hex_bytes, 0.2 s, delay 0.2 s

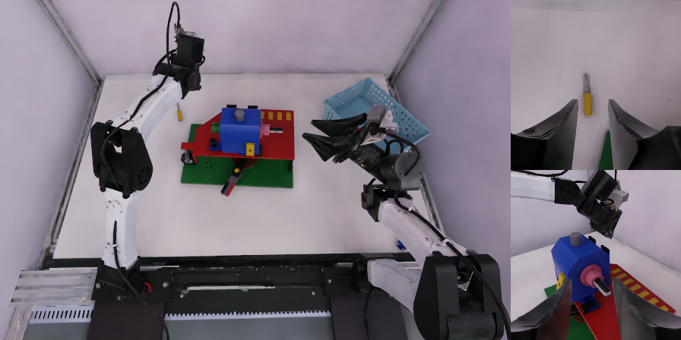R 139 532 386, -81 -29 50, 53 1 85, 39. L -220 677 673, -29 57 77, 96 22 20, 27. Camera 837, 1 88 47, 100 -1 0

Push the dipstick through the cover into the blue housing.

8008008008008008008A27857D089280A7B27EAB31
